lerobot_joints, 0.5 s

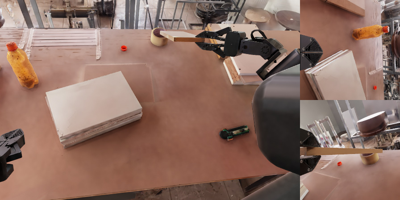R joints -4 -51 2 -108 -160 -3 -33, 582 -313 234, 83 38 -41, -50 17 -85, 16. L joints 15 33 31 -141 30 71 -26, 431 339 191, 74 -27 -61, -35 -94 0, 0. Camera 76 189 728, 50 -33 -80, -42 -90 11
{"right_j1.pos": -4.1, "right_j2.pos": -50.6, "right_j3.pos": 2.2, "right_j4.pos": -108.0, "right_j5.pos": -159.7, "right_j6.pos": -2.7, "right_j7.pos": -32.7, "right_grip.pos": 16, "left_j1.pos": 15.4, "left_j2.pos": 32.7, "left_j3.pos": 30.5, "left_j4.pos": -140.6, "left_j5.pos": 30.0, "left_j6.pos": 70.7, "left_j7.pos": -25.6, "left_grip.pos": 0}

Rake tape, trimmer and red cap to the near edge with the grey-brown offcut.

{"right_j1.pos": -27.0, "right_j2.pos": -43.9, "right_j3.pos": 15.0, "right_j4.pos": -90.7, "right_j5.pos": -157.0, "right_j6.pos": -1.5, "right_j7.pos": -37.7, "right_grip.pos": 0, "left_j1.pos": 15.4, "left_j2.pos": 32.7, "left_j3.pos": 30.5, "left_j4.pos": -140.6, "left_j5.pos": 30.0, "left_j6.pos": 70.7, "left_j7.pos": -25.6, "left_grip.pos": 0}
